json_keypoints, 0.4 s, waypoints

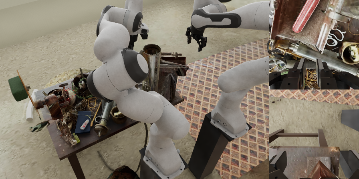R 338 -228 310, 1 -2 -100, -100 -2 -1, 85. L 444 157 325, 2 12 -99, -96 27 1, 16. Camera -470 640 1150, 59 -34 -73, -50 -86 -1
{"right": {"points": [337.0, -224.8, 429.7, 390.3, -226.5, 310.1, 285.4, -229.0, 309.4]}, "left": {"points": [441.4, 141.8, 444.2, 426.4, 161.7, 325.4, 461.2, 151.8, 324.9]}}

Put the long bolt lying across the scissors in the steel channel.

{"left": {"points": [439.8, 220.5, 389.1, 412.2, 214.3, 271.1, 447.1, 223.3, 268.0]}}
